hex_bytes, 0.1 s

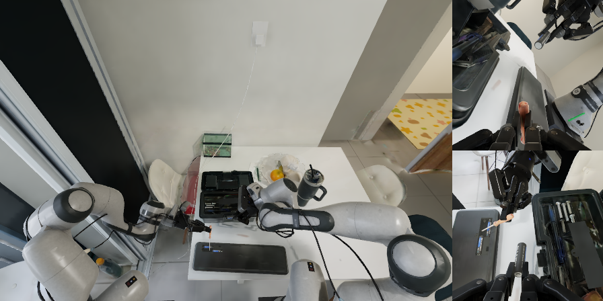R 63 966 471, -57 82 3, 8 2 100, 14. L -71 1052 439, 96 16 -24, -3 -77 -64, 10. Camera 1146, 1 73 69, 100 -2 0

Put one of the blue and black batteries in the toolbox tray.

7BC88879B81C8067EDFF7800800800800800800FEE
